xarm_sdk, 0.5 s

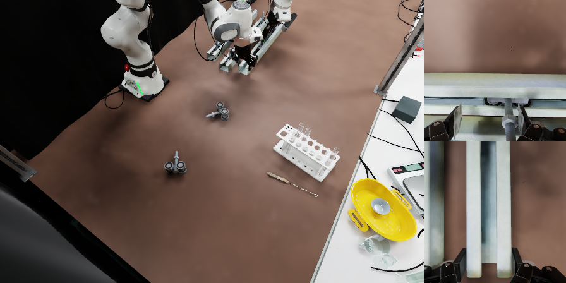R 355 -183 29, 0 17 -99, 100 1 0, 57. L 354 53 66, -31 1 -95, 1 -100 -1, 70. Camera 843 -1145 870, -36 46 -81, 84 54 -7
right.set_servo_cartesian([355.2, -183.4, 28.7, 179.8, -9.6, 90.5])
right.set_gripper_position(593)
left.set_servo_cartesian([353.8, 52.8, 65.5, -179.4, 18.2, 0.7])
left.set_gripper_position(728)

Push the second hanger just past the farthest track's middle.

right.set_servo_cartesian([355.3, -183.4, 28.7, 179.8, -9.6, 90.6])
right.set_gripper_position(316)
left.set_servo_cartesian([350.5, 129.4, 66.6, -179.9, 18.1, 0.5])
left.set_gripper_position(734)
